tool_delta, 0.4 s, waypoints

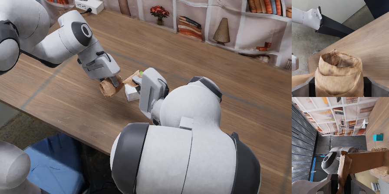R -28 787 665, -71 -9 70, -7 100 6, 8. L -122 912 757, 50 72 -48, -52 69 50, 59. Camera 1110, 0 79 61, 100 0 0

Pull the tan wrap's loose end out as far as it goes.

R500479468499493501492 L515537494482495494494
